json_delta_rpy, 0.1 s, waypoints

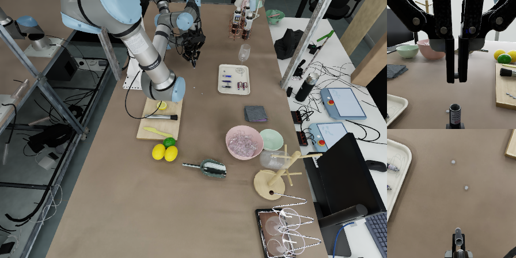R 351 17 208, 0 0 -100, -94 -33 0, 7. L 349 22 125, 30 -89 -35, -95 -32 0, 12. Camera 417 -1132 1011, -3 57 -82, 100 6 0

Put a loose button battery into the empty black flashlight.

{"right": {"position": {"x": 0.0, "y": -0.6, "z": -20.6}, "rotation": {"roll": 0.0, "pitch": 0.0, "yaw": -0.1}, "grip": 0.00}, "left": {"position": {"x": 0.0, "y": -0.1, "z": -0.2}, "rotation": {"roll": 0.2, "pitch": 0.1, "yaw": 0.1}, "grip": 0.00}}
